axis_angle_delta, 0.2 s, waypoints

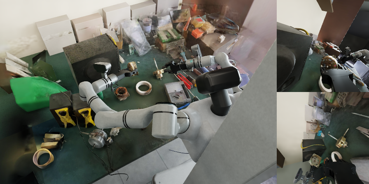R 463 -3 143, 48 75 -46, -28 -37 -89, 26. L 481 206 183, 48 -84 -26, -74 -54 39, 60. Camera -313 430 1015, 59 -20 -78, -32 -95 0

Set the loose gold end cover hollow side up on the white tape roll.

right position: 0.6 3.4 0.0; rotation: 0.75 0.66 0.05 8.6; gripper: 2.6
left position: 0.0 0.0 0.0; gripper: 2.0
